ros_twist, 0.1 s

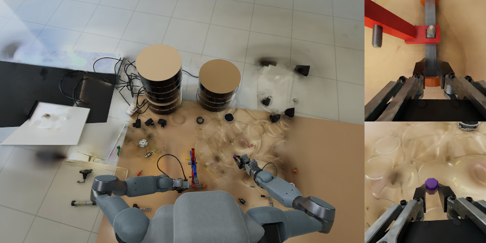R 400 -335 70, 63 32 -70, 46 -89 1, 21. L 222 13 17, 0 -51 -86, -100 0 0, 18. Camera 66 52 1517, 40 -2 -92, -5 -100 0

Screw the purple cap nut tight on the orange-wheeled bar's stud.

right_twist: {linear: {x: -0.066, y: 0.092, z: 0.042}, angular: {x: -0.04, y: -0.01, z: 0.25}}
right_gripper: {position: 0.000}
left_twist: {linear: {x: 0.000, y: 0.000, z: 0.000}, angular: {x: 0.00, y: 0.00, z: 0.00}}
left_gripper: {position: 0.000}
